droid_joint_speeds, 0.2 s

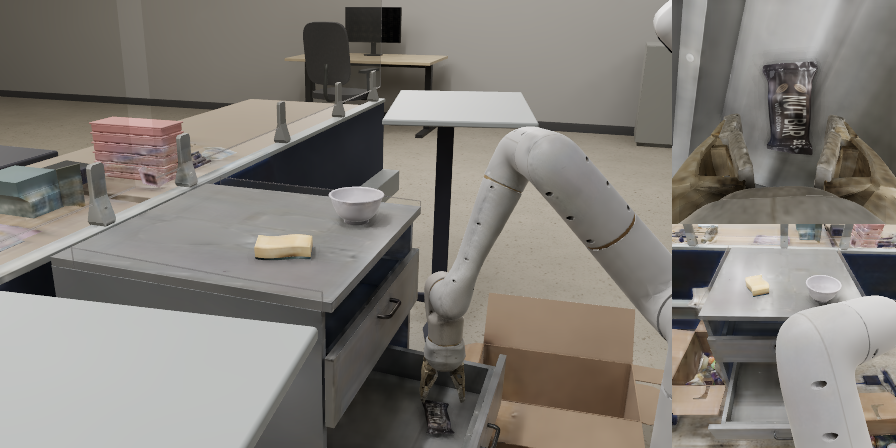R joints 21 41 3 113 -8 25 -76, 514 -140 -400, -1 0 -100, 96 29 -1, 79. Camera 293 1282 520, 31 -90 -32, -95 -32 -1

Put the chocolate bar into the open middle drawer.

[0.01, -0.58, 0.02, 0.08, 0.14, 0.50, -0.11, 0.54]
